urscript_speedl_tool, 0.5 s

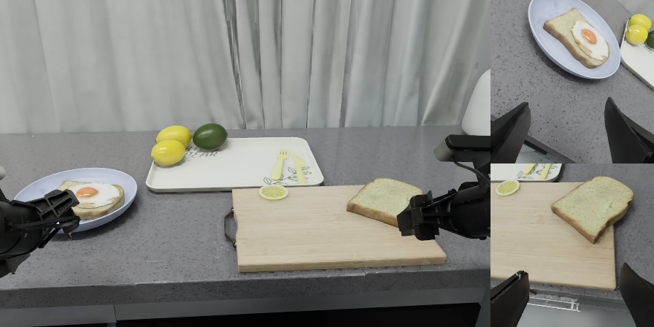R 262 329 504, -22 63 75, 97 10 20, 79. L -275 337 487, -7 59 80, 82 -43 39, 69. Camera 426, 0 43 90, 100 0 0

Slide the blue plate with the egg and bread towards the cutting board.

speedl(in_tool([0.075, 0.024, 0.041, -0.10, -0.32, 0.10]), a=5) # right
rq_move(78) # right
speedl(in_tool([0.026, 0.009, 0.037, 0.16, -0.13, -0.65]), a=5) # left
rq_move(113) # left
